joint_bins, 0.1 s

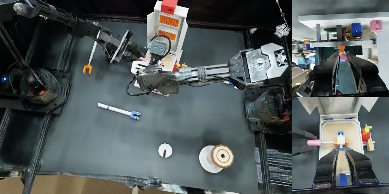R joints 3 36 -20 -41 89 115, 109 9 99, 68 -17 -71, -23 -97 0, 13. L joints 44 11 43 -98 48 -41, 149 70 93, -23 -85 -47, 97 -25 -1, 13. Camera -305 21 802, 38 2 -93, 9 -100 1

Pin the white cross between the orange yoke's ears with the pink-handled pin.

128 128 128 128 128 128 0 127 128 127 128 127 127 0
